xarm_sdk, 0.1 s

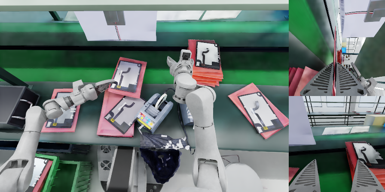R 629 -303 180, 86 -13 -50, -14 -99 0, 119. L 531 86 92, 59 -79 -17, 8 -15 99, 6. Camera 104 -138 770, 44 4 -90, 3 -100 -3
right.set_servo_cartesian([628.7, -302.8, 180.1, 179.5, -59.9, -7.7])
right.set_gripper_position(844)
left.set_servo_cartesian([531.4, 86.1, 91.6, 99.6, -1.2, 36.5])
left.set_gripper_position(43)

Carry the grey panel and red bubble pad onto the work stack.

right.set_servo_cartesian([628.3, -302.4, 178.8, 179.6, -59.8, -7.9])
right.set_gripper_position(848)
left.set_servo_cartesian([507.6, 100.0, 90.1, 99.3, -1.7, 36.8])
left.set_gripper_position(0)
